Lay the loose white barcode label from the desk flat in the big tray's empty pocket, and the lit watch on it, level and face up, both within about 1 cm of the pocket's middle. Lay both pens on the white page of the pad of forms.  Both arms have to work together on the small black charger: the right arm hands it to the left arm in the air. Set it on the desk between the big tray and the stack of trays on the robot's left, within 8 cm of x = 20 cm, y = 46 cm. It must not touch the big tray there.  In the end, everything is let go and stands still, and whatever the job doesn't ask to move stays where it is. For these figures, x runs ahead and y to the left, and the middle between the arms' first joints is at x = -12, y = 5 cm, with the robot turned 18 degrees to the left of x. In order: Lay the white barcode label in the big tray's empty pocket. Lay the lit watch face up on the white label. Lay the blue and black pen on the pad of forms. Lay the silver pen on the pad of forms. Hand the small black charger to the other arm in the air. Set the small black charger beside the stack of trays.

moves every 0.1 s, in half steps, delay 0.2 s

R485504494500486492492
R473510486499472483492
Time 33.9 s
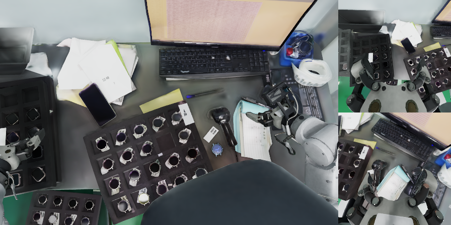C573 R574709322455559567582498557121e604697206 L402672291494557582600500507121e420683178

R468514482498468479487
R469512485498468479491
R467512484498468479486
R469512486500468479490
R467512484500466479487e564470544
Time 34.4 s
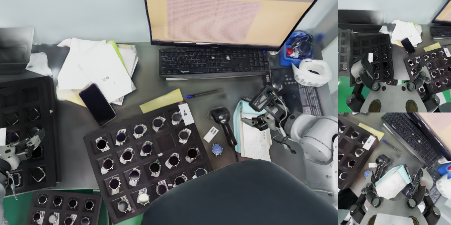C573 R567711318450567554565488575105e611695211 L402672291494557582600500507121e420683178

R469512485498466479491e573462551
R470514483499466477487
R469514485499466477491
R467512484498466479486e553456568
R467512484501468477490e555448575
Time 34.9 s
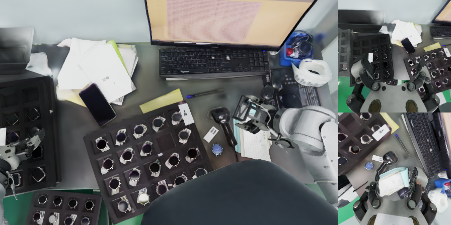C573 R558714314449577538537479590085e624688223 L402672291494557582600500507121e420683178

R472516483501466475487
R471516485501466477491
R474516490500468479487e520454581
R474516490500468479491e517452582
R484518491501468477487
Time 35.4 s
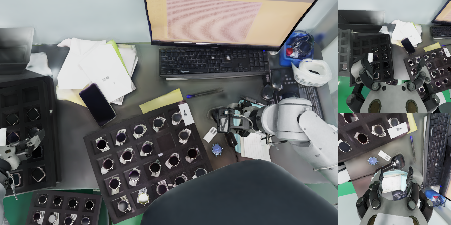C573 R549718309455586523505476597064e631680240 L402672291494557582600500507121e420683178

R479518492501468477490
R479520494500468479486e479488565
R475518495499468481491e477484564
R486520498500468479493
R484520497500468479500
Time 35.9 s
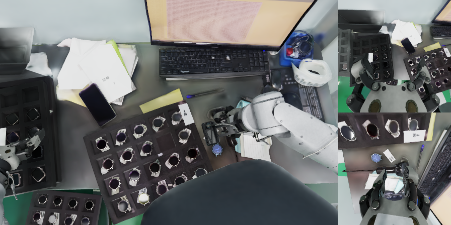C573 R544724306468594511472480594044e629675256 L402672291494557582600500507121e420683178

R485522495499468481500
R484524497499468481500e470486552
R488526498497468480500e477460564
R494524500500468479500
R502526507501468477500
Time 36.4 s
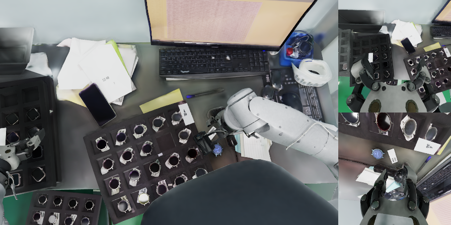C573 R541730304484599502443489581040e621673269 L402672291494557582600500507121e420683178

R502526507500468479500e467398584
R509528517505480485500
R506528516504494493500
R502532501
R501528496e491490510
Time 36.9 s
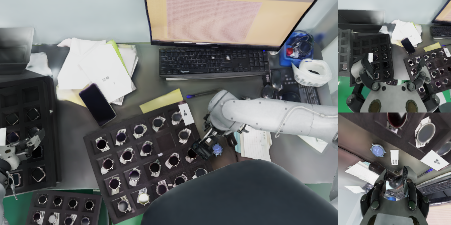C573 R540738304499600500425499566040e615657284 L402672291494557582600500507121e420683178

R501522496499498498500e492482514
R503514505
R499514502
R500514500
R501514496e492480512
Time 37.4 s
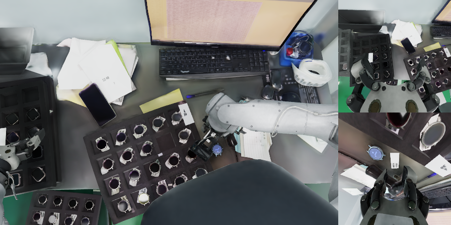C573 R540743304500600500424500565040e613657286 L402672291494557582600500507121e420683178

R501514498e491474516
R503508505
R499504504
hold
hold
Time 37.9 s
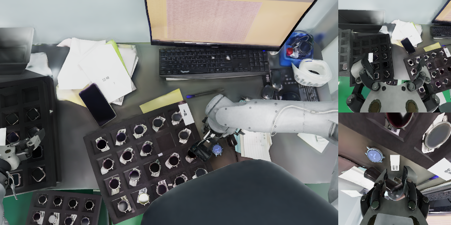C573 R540746304500600500424500565040e612654288 L402672291494557582600500507121e420683178

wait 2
R500504500
R502510501
R502512499
R503510497e493482510
R501508498e490476514
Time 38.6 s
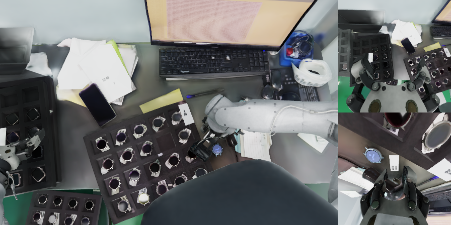C573 R540747304500600500424500565039e611654288 L402672291494557582600500507121e420683178

R503506505
R501510504
R502508501
R501510498e491484510
R501512498e488480511
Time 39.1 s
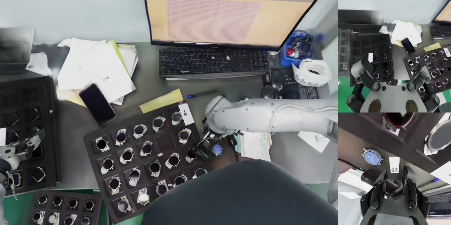C573 R540750304500600500424500565039e610652289 L402672291494557582600500507121e420683178

R503508503
R501506502
R500506500
R500508500e489484509
R501508498e488482511
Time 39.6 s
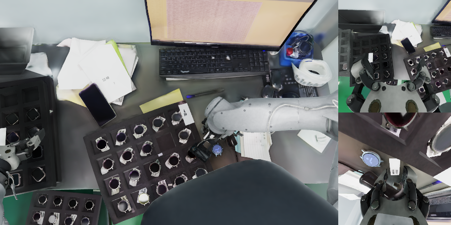C573 R541752304500600500424500565039e608650291 L402672291494557582600500507121e420683178

R501504502
R499504502
R500506500
R501508498e489488507
R500500500
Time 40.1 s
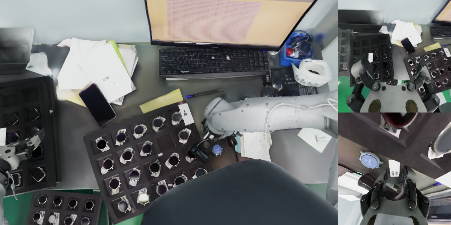C573 R540753304500600500424500565039e606648292 L402672291494557582600500507121e420683178

R500500500
hold
hold
R500500500500500500476
R500500500500500500476
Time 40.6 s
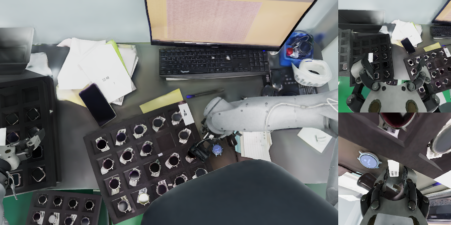C573 R540753305500600500424500565040e606648292 L402672291494557582600500507121e420683178

R500500500500500500486
R502500501500500500493
R502500501500500500493
R500500500500500500493
hold
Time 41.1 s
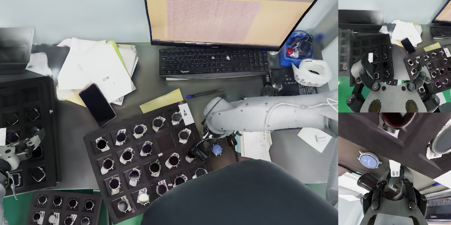C573 R540753305500600500424500565023e606647292 L402672291494557582600500507121e420683178

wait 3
R500468500
R500438500
R496410505
R496398505501496502490
R468406501503490503490
R443418496504488501504
R427454487502488501500e438462527
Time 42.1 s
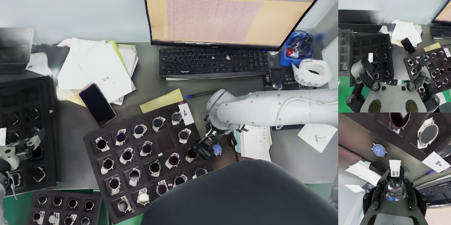C573 R540735304500600499423501564023e609640292 L402672291494557582600500507121e420683178

R422484487502490501490e426476526
R431500486502490501490
R431506488502492501504
R429514485500494500500
R432516484500494500490
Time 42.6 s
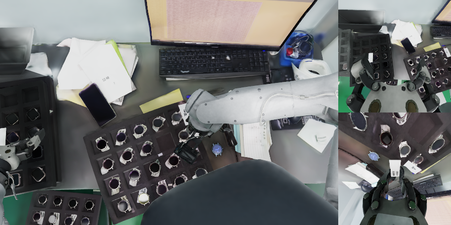C573 R523728301499600500419499558023e596634297 L402672291494557582600500507121e420683178

R432518484500494500490e425504507
R434522484500494500504e424504502
R441522487501494498500
R462514489500496500490
R474520490500494500490
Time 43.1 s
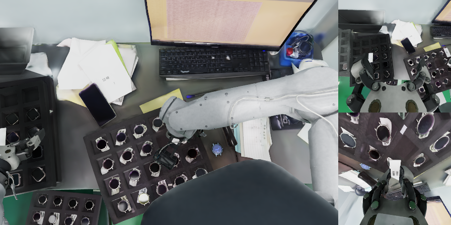C573 R507732298499600500416499554023e579636299 L402672291494557582600500507121e420683178

R477524493500494500504
R479524492
R483520493500496500490e471496498
R487516494e473488498
R490512499502498499504
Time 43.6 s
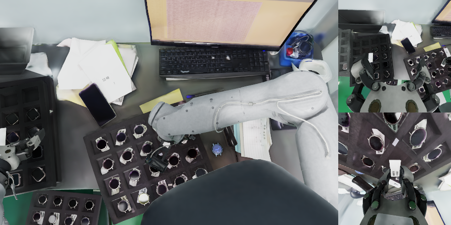C573 R500737296499600500414500551023e572639298 L402672291494557582600500507121e420683178

R491510502
R492510498500498500490
R493510496
R493510496498498499504e480486498
R493508496e478482498
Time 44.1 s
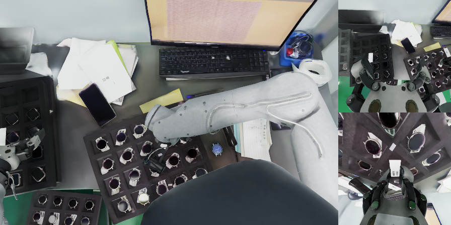C573 R498740296500600501413499550023e567639298 L402672291494557582600500507121e420683178

R495502503502498501490
hold
R500500500500500500504
hold
R500500500500500500490
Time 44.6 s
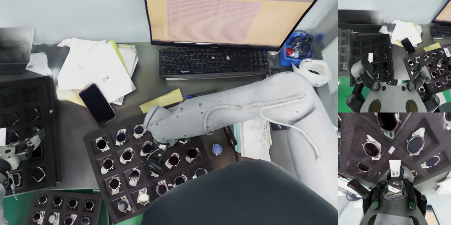C573 R497741296500600500413500549023e565637298 L402672291494557582600500507121e420683178

hold
R498504499500500500504
R498508499502502501500
R498512499500504500490
R501510498
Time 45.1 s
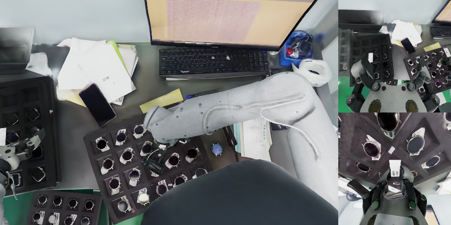C573 R497742296499600500413499550023e565637298 L402672291494557582600500507121e420683178

R501510498500508500504e488492498
R501510498500516500500e488494498
R501506502501510498490
R501504502501518498490
R502504501500532500504
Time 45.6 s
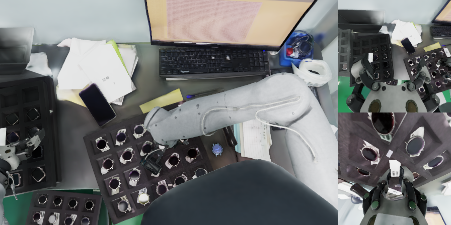C573 R497744295499600500417499556023e563637297 L402672291494557582600500507121e420683178

R500504500500536500500
R502504501500536500490
R501504498500536500490
R502504499500536500504
R501504498498536499500
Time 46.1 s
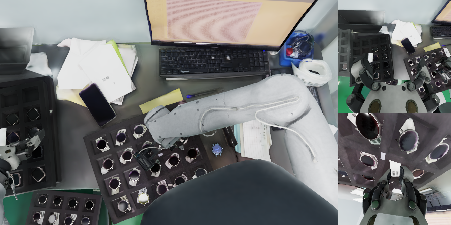C573 R497745295499600501437499578023e563639297 L402672291494557582600500507121e420683178

R500504500498536499490e513526500
R499506502500530500490e513528500
R501510496498524501504
R503512497498512499500
R502512499500504500490
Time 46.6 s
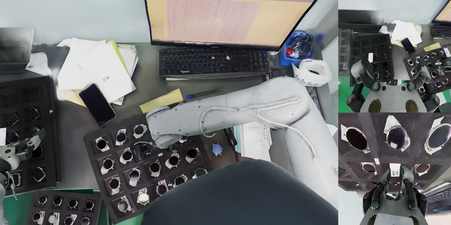C573 R497746296500600501463499593023e565643297 L402672291494557582600500507121e420683178

R502512501
R501508498500500500504
R500510500
R500512500498500499490
R502514499
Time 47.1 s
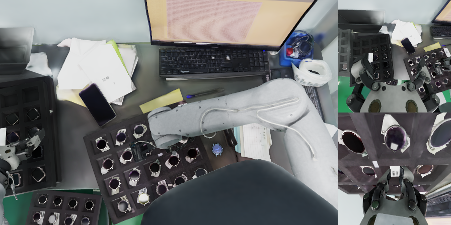C573 R497748296499600501466499594023e565645297 L402672291494557582600500507121e420683178

R501510498500500500504
R501506498500500500514
R502502499500500500509
hold
hold
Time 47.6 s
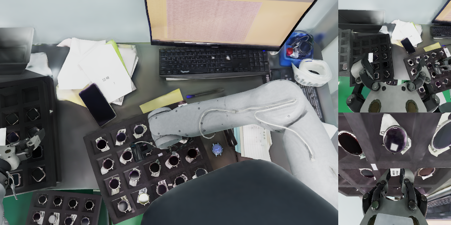C573 R497750295499600500466500594029e565646296 L402672291494557582600500507121e420683178

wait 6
R500466500
R500434500
R531426501500502500508
R561432497502502501508
R578460496502502501509e588482507
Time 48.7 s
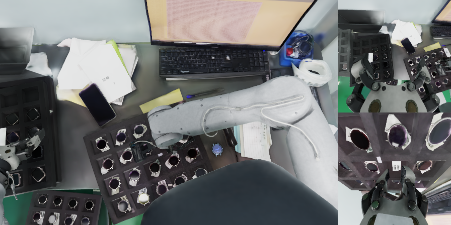C573 R499742294500600500466500594033e568642297 L402672291494557582600500507121e420683178

R575484495500502500505e583498502
R571496492
R569498491500502500506
R571498494499502502506
R571500494
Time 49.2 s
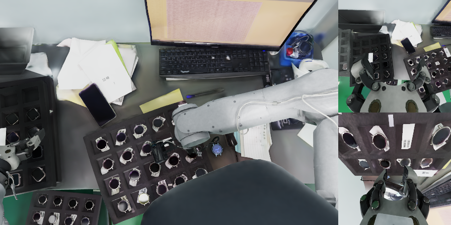C573 R517736293500600500468500595043e587638298 L402672291494557582600500507121e420683178

R570504496500502500505
R569506493500504500505e571512477
R561506493e568514476
R542506492
R528514496
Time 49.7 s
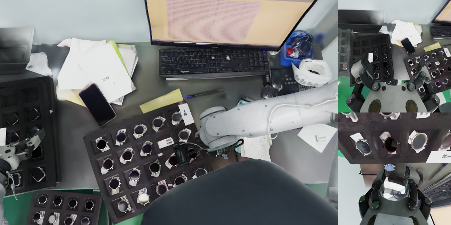C573 R534737291500600500469500595052e603637295 L402672291494557582600500507121e420683178

R524520497
R523522494
R516518494
R513514498
R511510499
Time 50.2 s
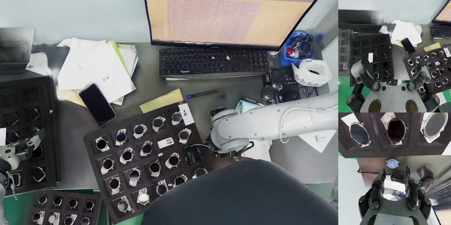C573 R542741290500600500470500595052e610639292 L402672291494557582600500507121e420683178

R509508498
R507508498
R505508497500502500500
R507508498
R504506499
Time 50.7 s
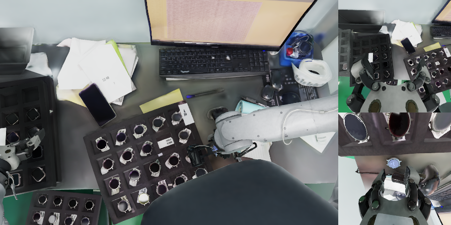C573 R544743290500600500470500595052e612640291 L402672291494557582600500507121e420683178

hold
hold
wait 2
R500512500500498500500
R501522498500496500500
R503524497
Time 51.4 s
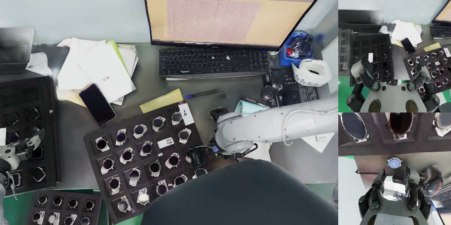C573 R545744290500600500471500596052e612640291 L402672291494557582600500507121e420683178

R501518496500496500500
R501514498
R501512498
R500512500
R499512502
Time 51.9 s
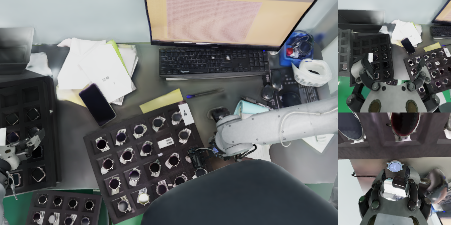C573 R546749289500600500468500595052e611642291 L402672291494557582600500507121e420683178

R498512501
R498510499
R498506499500500500475
R500502500500500500475
R499500502500500500485
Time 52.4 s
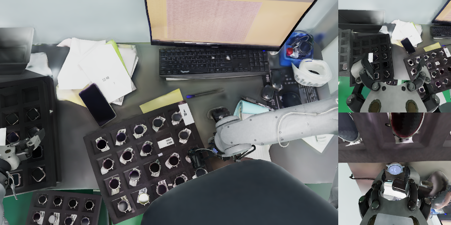C573 R546751289500600500468500595048e611643291 L402672291494557582600500507121e420683178

R499500502500500500491
R499500502500500500491
R499500502500500500491
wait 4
R500470500
R500438500
R482414505
R468406509
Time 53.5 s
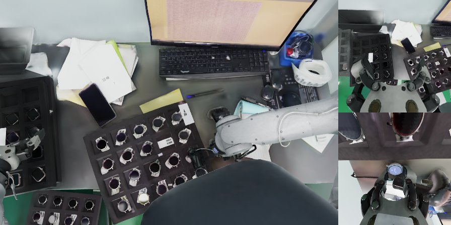C573 R546748289500600499468501595037e611642291 L402672291494557582600500507121e420683178

R447430511e480486511
R434456512e458500521
R436474506
R435484508
R429492508
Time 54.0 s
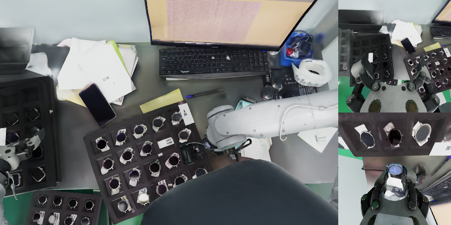C573 R536732291500600500469500595037e607637293 L402672291494557582600500507121e420683178

R431496507500496500490
R431500507
R429502506
R432502505
R432508505
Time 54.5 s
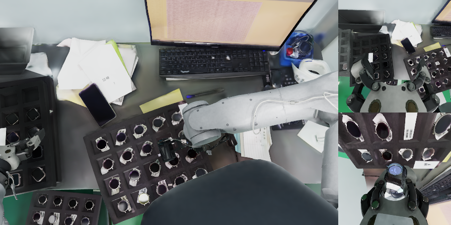C573 R519730293500600500468500595037e592638298 L402672291494557582600500507121e420683178

R434514505
R439514503
R460510501
R475516499e467498499
R482524499e471500498
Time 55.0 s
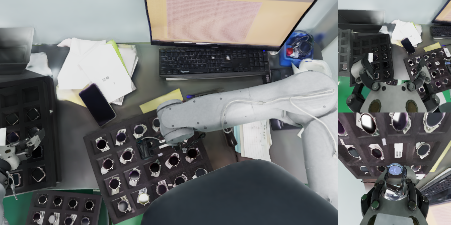C573 R503733295500600500467500595037e577641299 L402672291494557582600500507121e420683178

R485524502
R487520500
R490518497
R492514498
R494512498500498500490
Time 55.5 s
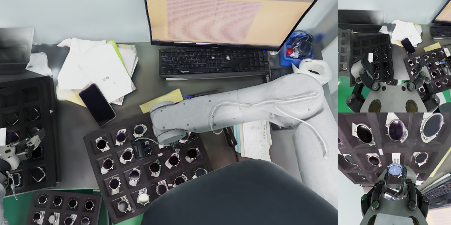C573 R499738296500600500467500595037e571642298 L402672291494557582600500507121e420683178

R494510498
R494510498
R494510498
R495510496
R497506497
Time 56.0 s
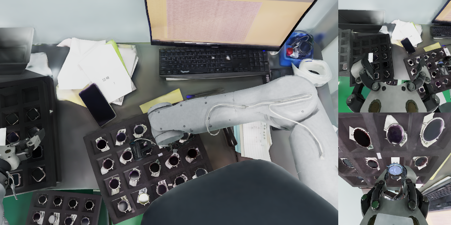C573 R498740296499600500467500594037e569644298 L402672291494557582600500507121e420683178

hold
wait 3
R501504498
R501508498
R500510500
R500510500
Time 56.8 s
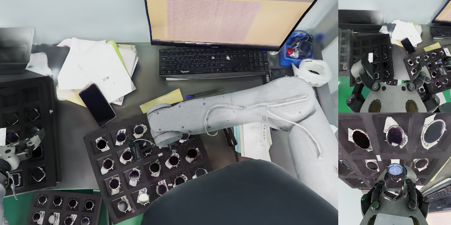C573 R497742295499600500467500594037e568645297 L402672291494557582600500507121e420683178

R500512500
R501512498
R501510498
R500510500
R500510500
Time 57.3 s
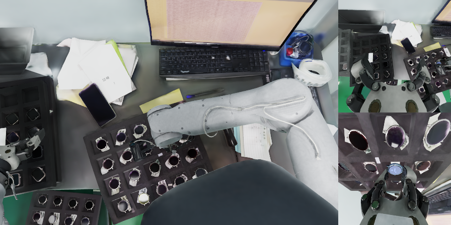C573 R497744295499600500467500594037e568646297 L402672291494557582600500507121e420683178

R500510500
R500512500
R500510500
R502506499500500500514
R500502500500498500505
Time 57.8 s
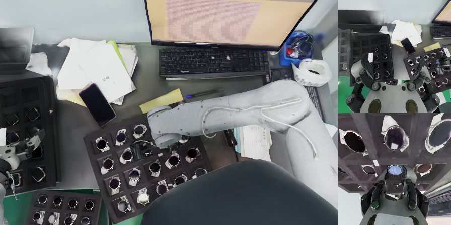C573 R497747295499600500467500594037e567647297 L402672291494557582600500507121e420683178

hold
hold
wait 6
R503466503500502500500
R507432506500504500500
R518436530502504501500
